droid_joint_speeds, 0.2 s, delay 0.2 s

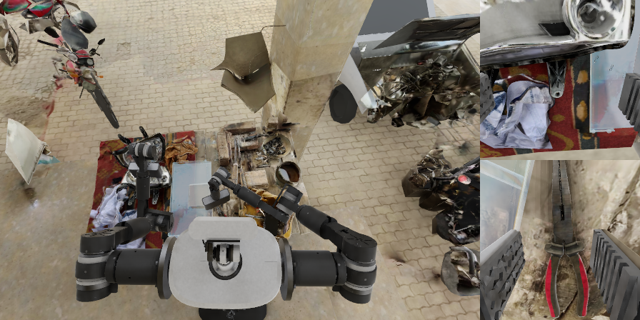R joints -48 111 33 -54 25 95 32, 386 82 66, -2 -1 -100, 44 -90 0, 41. L joints -116 -97 98 -110 5 138 -6, 476 433 216, -3 2 -100, -1 -100 -2, 80. Camera -110 -32 1383, 52 -1 -85, 1 -100 1

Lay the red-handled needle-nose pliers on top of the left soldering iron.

[-0.01, -0.02, -0.03, 0.00, -0.01, -0.05, -0.01, 0.48, 0.00, 0.00, 0.00, 0.00, 0.00, 0.00, 0.00, 0.00]
